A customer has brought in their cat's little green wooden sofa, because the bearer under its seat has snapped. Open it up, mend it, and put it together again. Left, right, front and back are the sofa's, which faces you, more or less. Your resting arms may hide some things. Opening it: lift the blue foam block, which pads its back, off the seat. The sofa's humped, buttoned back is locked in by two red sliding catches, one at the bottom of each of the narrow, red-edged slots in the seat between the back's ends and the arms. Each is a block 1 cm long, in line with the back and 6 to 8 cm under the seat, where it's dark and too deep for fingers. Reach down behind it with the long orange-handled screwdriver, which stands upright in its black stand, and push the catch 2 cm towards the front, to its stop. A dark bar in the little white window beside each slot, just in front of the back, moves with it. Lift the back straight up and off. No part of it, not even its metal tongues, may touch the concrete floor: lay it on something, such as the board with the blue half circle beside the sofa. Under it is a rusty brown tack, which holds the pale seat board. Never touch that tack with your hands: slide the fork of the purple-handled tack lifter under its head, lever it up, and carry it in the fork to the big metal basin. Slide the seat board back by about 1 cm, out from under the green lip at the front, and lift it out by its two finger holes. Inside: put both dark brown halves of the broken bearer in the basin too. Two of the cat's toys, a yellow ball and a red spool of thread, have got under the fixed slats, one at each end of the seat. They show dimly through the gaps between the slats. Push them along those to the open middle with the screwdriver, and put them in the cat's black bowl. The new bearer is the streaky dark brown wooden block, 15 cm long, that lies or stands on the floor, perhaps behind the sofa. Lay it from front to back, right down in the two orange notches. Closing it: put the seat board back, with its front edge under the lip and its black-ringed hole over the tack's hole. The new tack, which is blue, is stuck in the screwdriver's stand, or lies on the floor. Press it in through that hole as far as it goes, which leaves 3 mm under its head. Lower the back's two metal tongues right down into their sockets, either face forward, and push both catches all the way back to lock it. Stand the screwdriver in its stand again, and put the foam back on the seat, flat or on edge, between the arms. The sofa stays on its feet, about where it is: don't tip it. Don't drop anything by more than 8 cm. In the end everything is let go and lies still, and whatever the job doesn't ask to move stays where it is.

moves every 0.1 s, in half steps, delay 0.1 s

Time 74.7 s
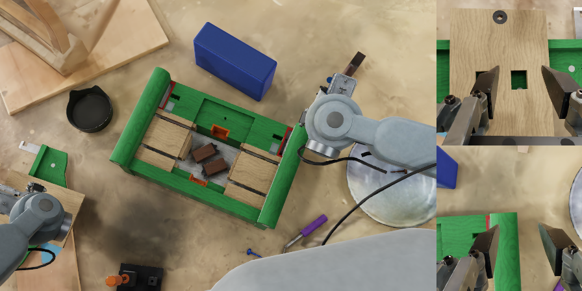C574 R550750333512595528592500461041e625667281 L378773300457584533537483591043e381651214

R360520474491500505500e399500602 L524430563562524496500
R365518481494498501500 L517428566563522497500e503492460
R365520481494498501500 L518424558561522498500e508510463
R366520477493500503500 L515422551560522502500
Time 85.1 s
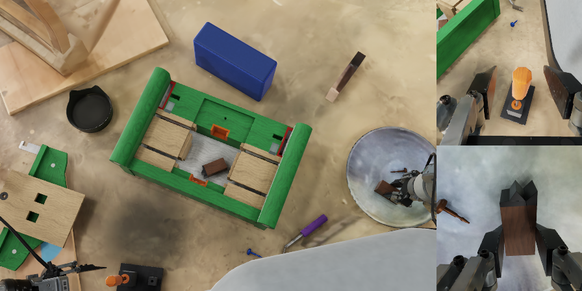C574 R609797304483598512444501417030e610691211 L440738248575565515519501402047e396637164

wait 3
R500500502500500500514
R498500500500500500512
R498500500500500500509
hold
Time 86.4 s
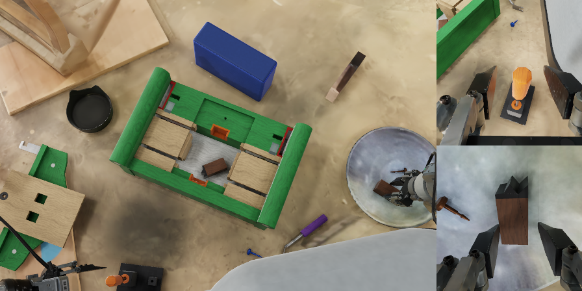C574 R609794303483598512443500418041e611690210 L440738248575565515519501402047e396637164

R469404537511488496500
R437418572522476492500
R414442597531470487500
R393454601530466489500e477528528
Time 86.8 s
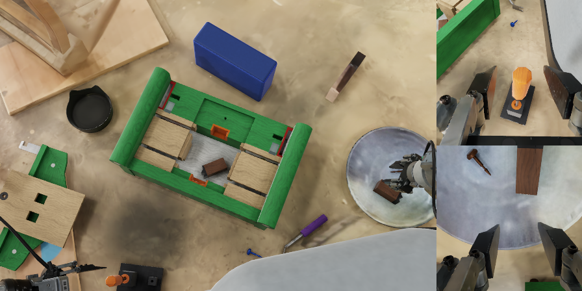C574 R601779314486597521453513412041e613688209 L440738248575565515519501402047e396637164

R393456601530466489500e473530538
R395454606532468489500
R395456602530468489500
R394456599530468489500
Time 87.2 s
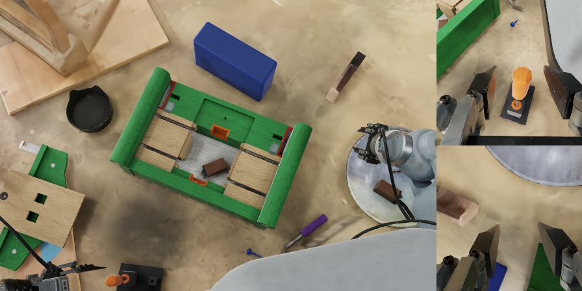C574 R581770335488591539477536410041e609693217 L440738248575565515519501402047e396637164

R394454597532466489500
R388452586532464489500
R385452576530464489500e472522546
R376450558532462491500e470520535
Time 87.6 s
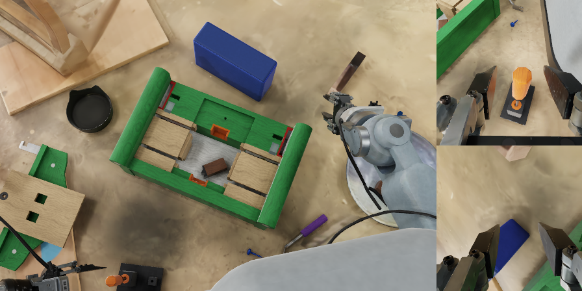C574 R559760354484581557503558418041e607697228 L440738248575565515519501402047e396637164

R370446549532462493500
R369446530530462493500
R366440522531460495500
R364440511531460497500
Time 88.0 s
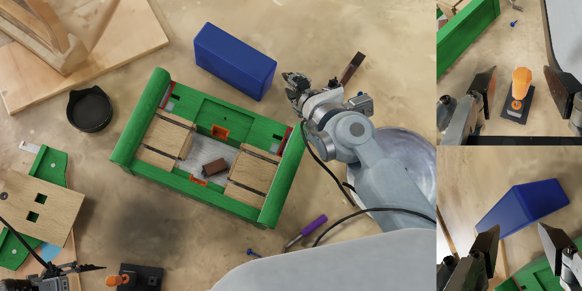C574 R533748363471567568527574438041e602700235 L440738248575565515519501402047e396637164

R366438509531460495500
R364440509531460495500
R366442509531460495500e470510546
R369444508531460495500e465510551
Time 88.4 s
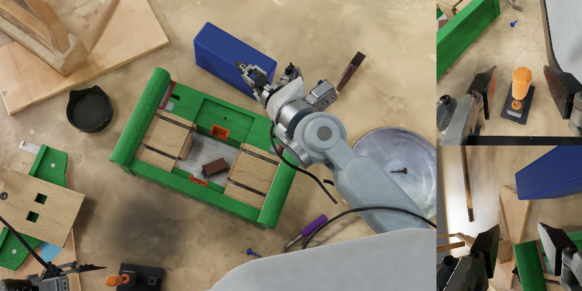C574 R505735365452552571544584468041e600701243 L440738248575565515519501402047e396637164

R369444508529460495500
R369452494532456491500
R368456477536450490500
R377476446537442486500
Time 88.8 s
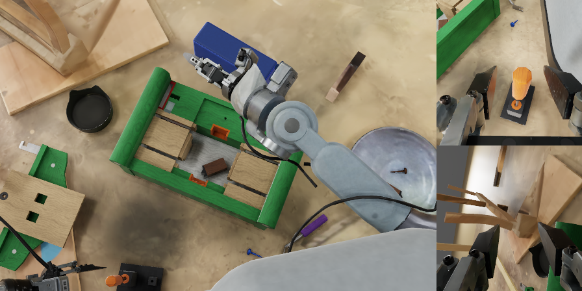C574 R477723364432538563552585505041e595701255 L440738248575565515519501402047e396637164

R390488430537440484500
R410506411536438482500
R418514399536438480500
R431522395534440478500e497472564
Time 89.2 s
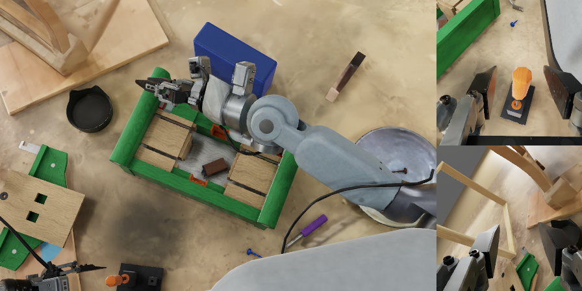C574 R454720347413532537547572551041e595696270 L440738248575565515519501402047e396637164

R432520391532440477500
R452530404532440477500
R468536413531440475500
R507558436528442466500
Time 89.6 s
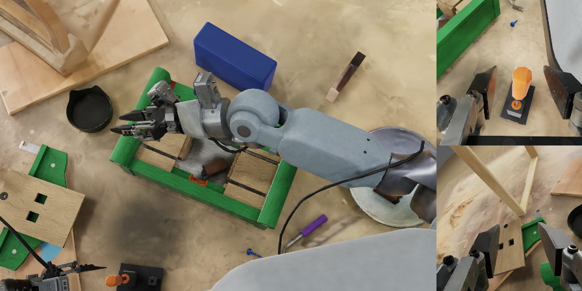C574 R442724325409541504526549583041e593689284 L440738248575565515519501402047e396637164

R529566450528442464500e486414603
R570584484525450460500e495404599
R601598505524456455500
R616604520522460455500
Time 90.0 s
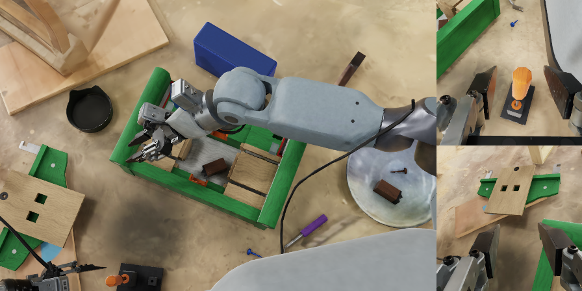C574 R450739314426564479499529596041e590673303 L440738248575565515519501402047e396637164

R617598518520462457500
R618596520520464457500e471428552
R615594516518462456500e457432547
R610590519517464458500
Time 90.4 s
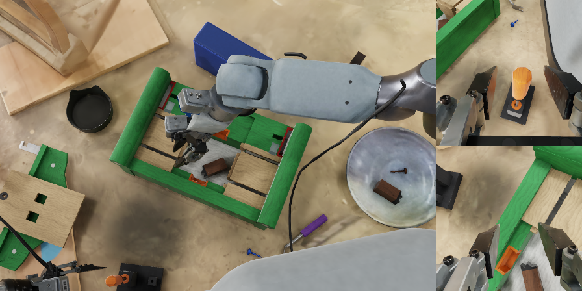C574 R474759316457586473478519596041e586660313 L440738248575565515519501402047e396637164

R604584520517466460500
R578562516513474472500
R551542513509484481500
R527520511506494491500
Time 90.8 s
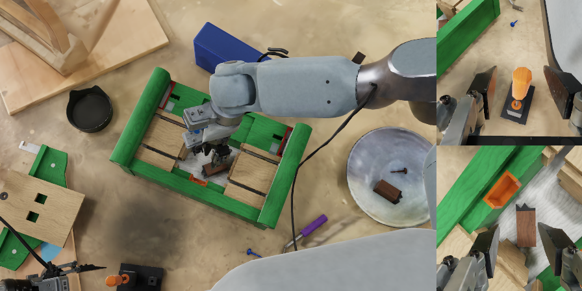C574 R492774318485596475461517591041e578654318 L440738248575565515519501402047e396637164

R507506505
R501500506e495490505
R501500506e495490505
R501498506
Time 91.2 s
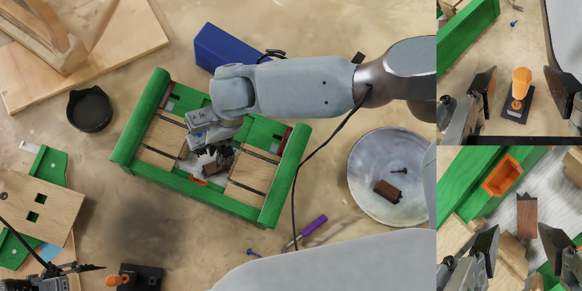C574 R494775318488596476460517590041e577653318 L440738248575565515519501402047e396637164

R499500504
hold
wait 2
R502518500
R502536500
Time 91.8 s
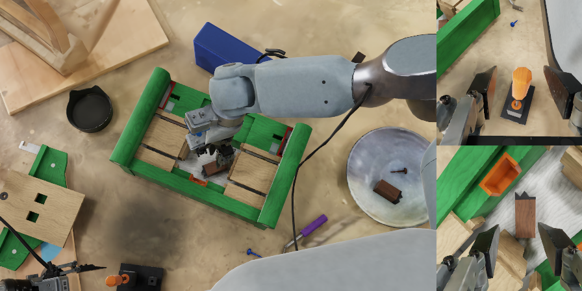C574 R494776319488596477460516590041e576653318 L440738248575565515519501402047e396637164

R503552496498498498500
R504558499
R504558501
R506556501
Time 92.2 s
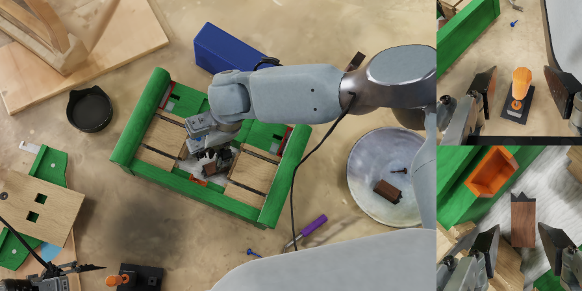C574 R494785319488596476459517590041e572658317 L440738248575565515519501402047e396637164

R504548501
R502540500
R502522502
R502508502
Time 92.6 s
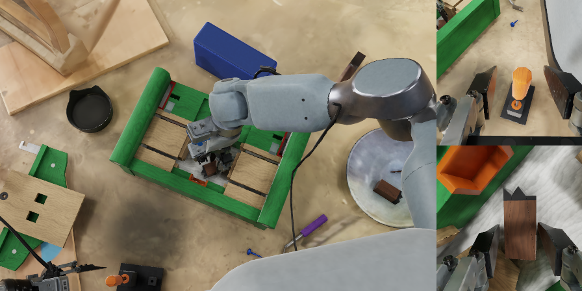C574 R494794319489596476460518590041e568663314 L440738248575565515519501402047e396637164

hold
hold
hold
hold
R500500498500500500478
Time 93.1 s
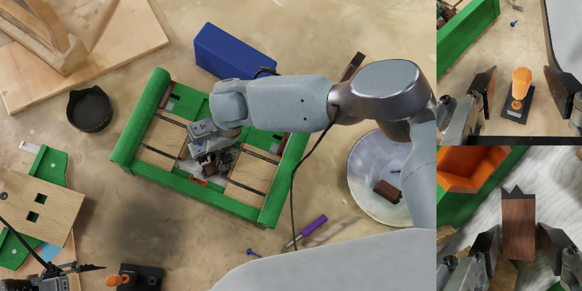C574 R494795319489596476460517590041e568663314 L440738248575565515519501402047e396637164

R500500498500500500478
R500500500500500500485
R500502498500500500487
R500502498500500500487
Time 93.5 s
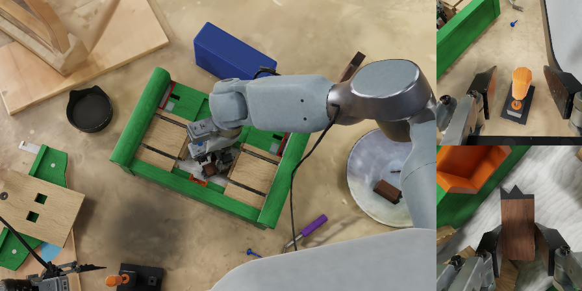C574 R494794319489596476460517590033e568663314 L440738248575565515519501402047e396637164

R500502498500500500487
R500500498
R500500500
R500478500
R500456498
R498420502
R496398499
R510384500
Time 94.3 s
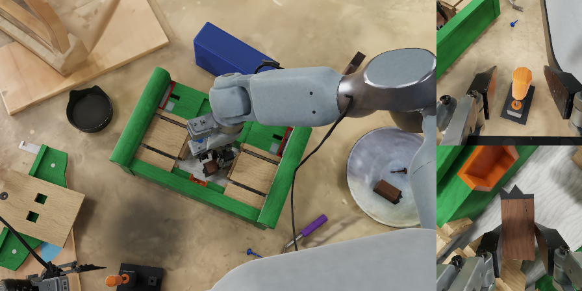C574 R495784319489597477460517590032e573657317 L440738248575565515519501402047e396637164

R527380497500502502490
R563392497500504502490
R588406493500504502490
R615436491498508500490
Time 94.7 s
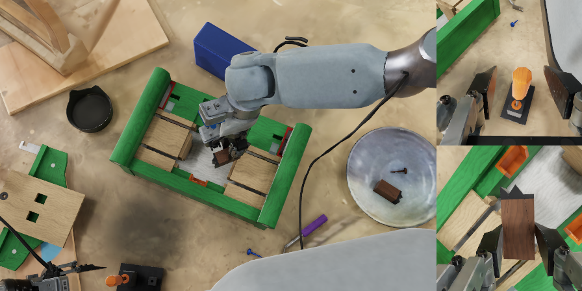C574 R505763320488597478462516591032e589643318 L440738248575565515519501402047e396637164

R623456491498508502490
R632476490498508502490e607446456
R633486494500510500490e598448448
R635492495500510500490
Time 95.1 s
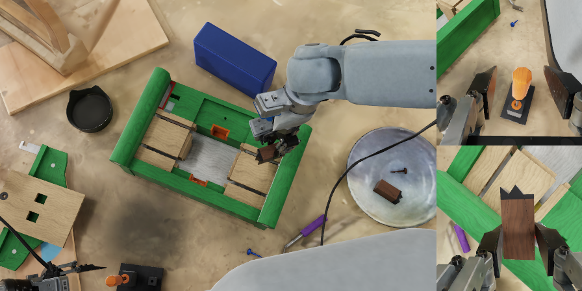C574 R531755319486596478468517593032e612633310 L440738248575565515519501402047e396637164

R634494497500510500490
R635496495500510500490
R633496496500510500490
R634504497498510500490
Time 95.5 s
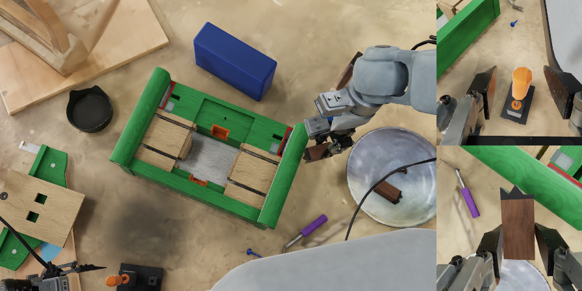C574 R559755319484597479475516595032e630626296 L440738248575565515519501402047e396637164

R634510501500510500490
R633532503500512498490
R630548500500512498490
R613578501500510498490e509530481
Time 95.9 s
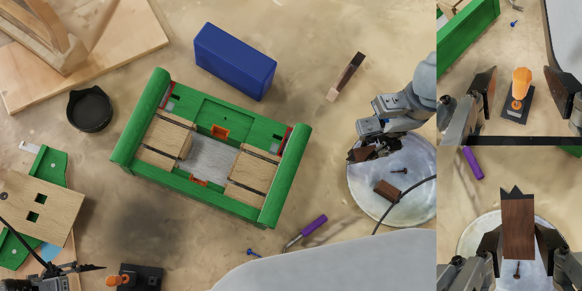C574 R585759318483596480480516597032e640625284 L440738248575565515519501402047e396637164

R601600501498510498490e493546503
R575608501498508498490
R562606505500506498490
R538594503
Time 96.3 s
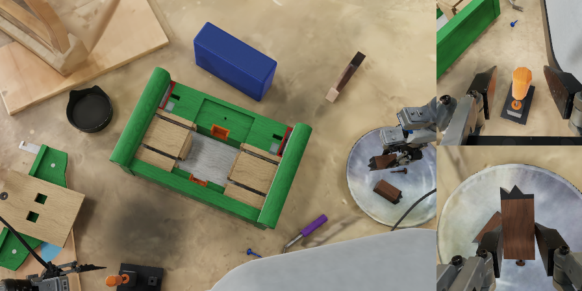C574 R603779318482596481485516598032e639633285 L440738248575565515519501402047e396637164

R526586500
R510566504
R510552504
R507526505
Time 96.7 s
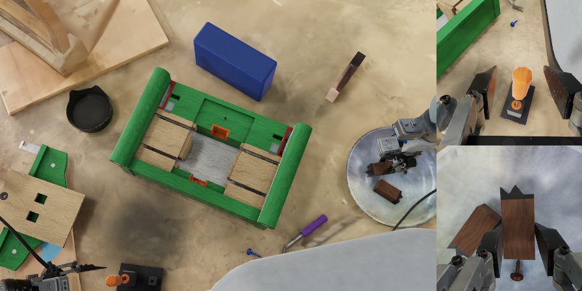C574 R606795318482597481486517598032e632643290 L440738248575565515519501402047e396637164

R503506505e501510494
R501498506
R502498502
R504498501
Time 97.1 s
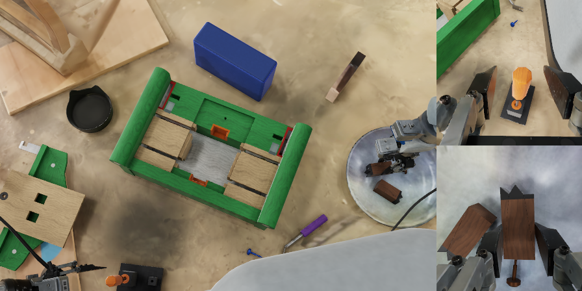C574 R606797318482597481486517598032e631645291 L440738248575565515519501402047e396637164

R504498503
hold
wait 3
R500500502500500500514
R500500500500500500511
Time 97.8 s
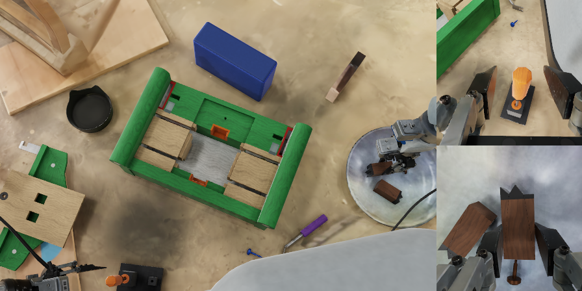C574 R607797318482597481486517598032e631645290 L440738248575565515519501402047e396637164

R500500500500500500508
hold
hold
hold
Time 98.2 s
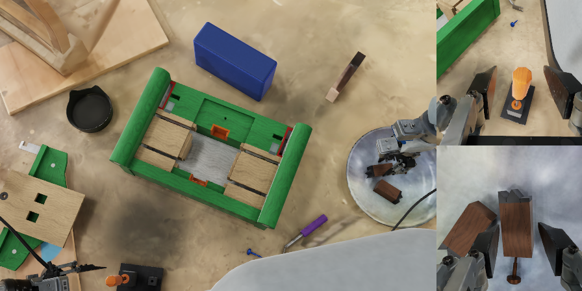C574 R607797318483597481486517598041e632645290 L440738248575565515519501402047e396637165

hold
R498482500 L504516499
R498466500 L511534498500502500500
R498446500 L513546498
R494436497 L512552500
R492446497 L510552500
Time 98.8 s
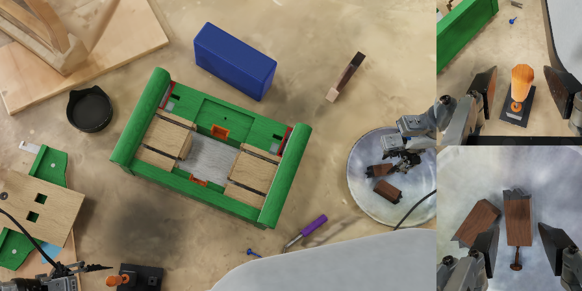C574 R608789319483597481487517598041e635640288 L442745248575565515518502402047e394639168

R490460496 L508550499
R493480495 L506542501
R496494497 L506536501
R499500496 L502520502e510526500
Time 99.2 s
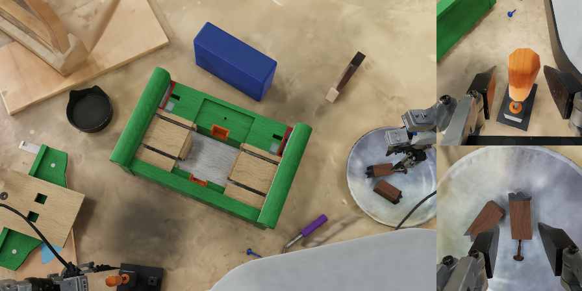C574 R607782319482597481487516598041e638635285 L444754248575565514517501402047e393644171

L500506502e509516495
hold
hold
hold
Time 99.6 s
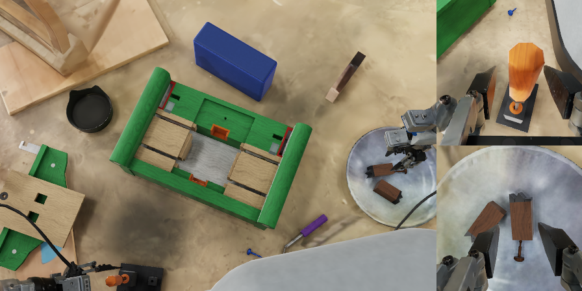C574 R607782318482597481487517598041e638635285 L444755249575564514518501402047e394647171

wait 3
R495492519502496498515 L500502500500500500461
R489482539505490495515 L500502500500500500461
R477468575510482492510 L500500498498500500473
R467456598510476488500 L500500498498500500488
